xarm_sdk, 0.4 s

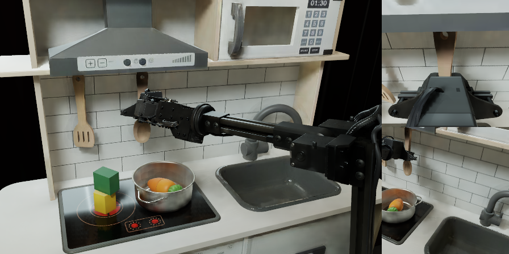R 463 121 161, 95 -5 -31, -6 -100 -2, 17. Camera -184 328 418, 83 -40 -39, -42 -90 4
arm.set_servo_cartesian([462.5, 120.5, 161.2, -175.7, -71.6, -7.8])
arm.set_gripper_position(283)

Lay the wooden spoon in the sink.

arm.set_servo_cartesian([460.5, 109.5, 160.1, -174.2, -69.8, -10.4])
arm.set_gripper_position(0)
